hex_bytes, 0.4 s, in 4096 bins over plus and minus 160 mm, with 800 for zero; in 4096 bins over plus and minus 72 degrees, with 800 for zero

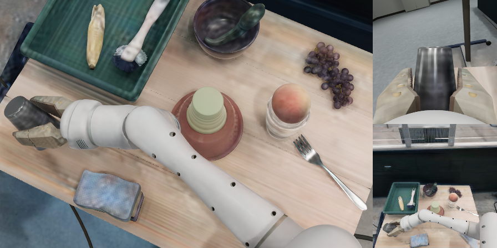R -315 1016 349, -94 29 18, 25 24 94, 72. Camera 1101, 0 95 32, 100 0 0

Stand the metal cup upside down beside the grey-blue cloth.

7FE8047FC7FB8046B7CA1
